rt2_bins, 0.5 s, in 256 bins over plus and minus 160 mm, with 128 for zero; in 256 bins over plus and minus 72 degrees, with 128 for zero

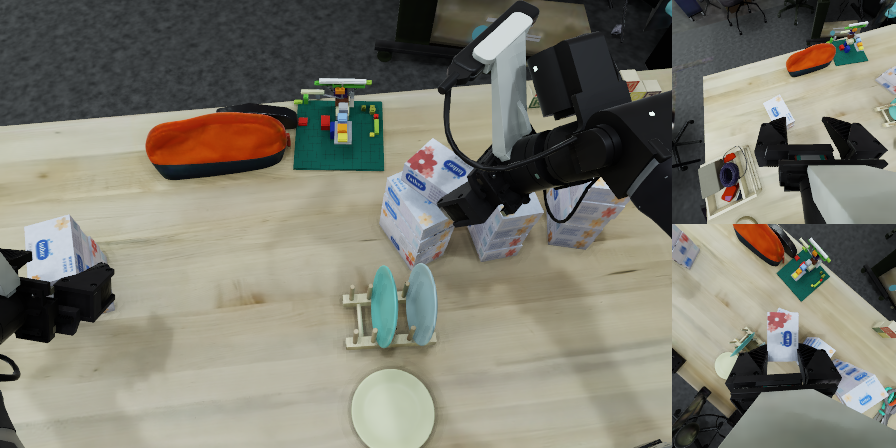R 372 -105 205, 39 40 -83, 69 -72 -3, 55. L 316 380 214, 76 -15 -63, -25 -96 -8, 80. Camera 19 90 768, 49 -5 -87, -11 -99 0

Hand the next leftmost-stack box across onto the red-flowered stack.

0 136 118 123 126 130 104 139 142 152 109 128 127 162 35
